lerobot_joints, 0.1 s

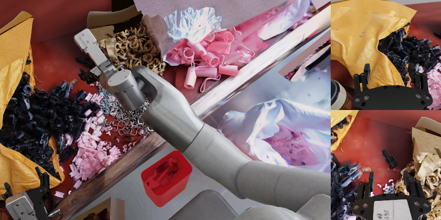R joints 32 -9 -14 -68 16 51 -24, 647 -80 100, 75 2 -67, 2 -100 0, 53. L joints 20 14 1 -120 -11 25 -3, 467 226 161, 95 -13 -27, -14 -99 -2, 70. Camera 136 60 1104, 27 -21 -94, -61 -79 0
{"right_j1.pos": 32.0, "right_j2.pos": -9.3, "right_j3.pos": -13.7, "right_j4.pos": -68.2, "right_j5.pos": 15.7, "right_j6.pos": 51.0, "right_j7.pos": -24.5, "right_grip.pos": 76, "left_j1.pos": 19.9, "left_j2.pos": 14.4, "left_j3.pos": 0.9, "left_j4.pos": -120.0, "left_j5.pos": -11.3, "left_j6.pos": 24.9, "left_j7.pos": -3.0, "left_grip.pos": 100}

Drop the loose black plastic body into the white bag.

{"right_j1.pos": 32.8, "right_j2.pos": -9.2, "right_j3.pos": -13.9, "right_j4.pos": -65.9, "right_j5.pos": 15.6, "right_j6.pos": 49.7, "right_j7.pos": -24.1, "right_grip.pos": 75, "left_j1.pos": 19.9, "left_j2.pos": 14.4, "left_j3.pos": 0.9, "left_j4.pos": -120.0, "left_j5.pos": -11.3, "left_j6.pos": 24.9, "left_j7.pos": -3.0, "left_grip.pos": 100}
